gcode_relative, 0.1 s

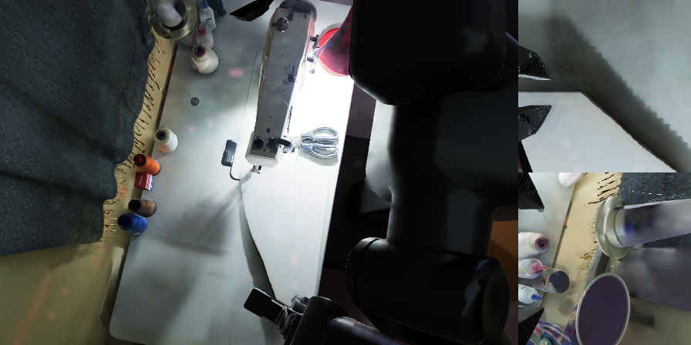R 370 -322 258, 77 25 -59, 30 -95 -1, 103. L 62 377 44, 0 0 -100, -30 -95 0, 31. Camera 185 208 1141, 3 -15 -99, -98 -20 0

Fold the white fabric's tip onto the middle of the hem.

T2 G91 G1 X-0.1 Y-0.1 Z-1.9 A0.0 B0.0 C0.0 S29.6
